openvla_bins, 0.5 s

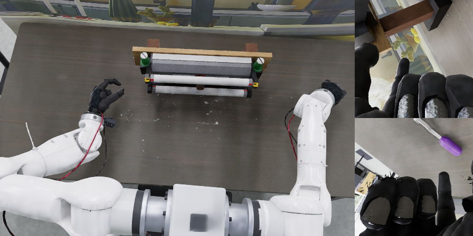R 559 -91 1277, -13 0 99, -90 42 -12, 34, tips -2 -133 205, 2 -173 197, 2 -128 109, 15 -127 98, 24 -125 89. L -205 -107 1175, 88 -47 9, -40 -63 67, 34, tips -18 137 193, -9 175 188, -18 123 105, -6 123 92, 0 126 80. Camera 1253, 1 -34 -94

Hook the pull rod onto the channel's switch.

143 121 147 116 130 140 101 128 128 128 128 128 128 128 128 128 128 128 128 128 128 128 128 128 128 128 128 128 103 128 128 128 128 128 128 128 128 128 128 128 128 128 128 128
